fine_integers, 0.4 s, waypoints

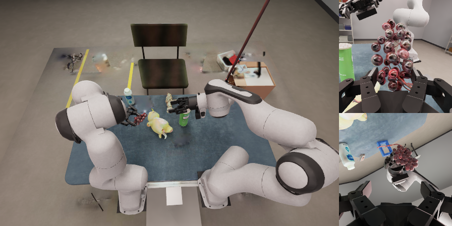R 357 -3 342, 6 95 -31, -87 20 45, 85. L 333 200 247, -47 -86 -20, -88 45 13, 56. Camera -134 31 1109, 51 -3 -86, -5 -100 0
35653,-313,34209,-10314,18628,13024,8495,33339,20027,24692,10363,-15017,6762,5623

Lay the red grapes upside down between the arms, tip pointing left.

37637,1789,35575,-7209,17177,14909,8500,34614,15933,29824,12101,-10398,7950,1617
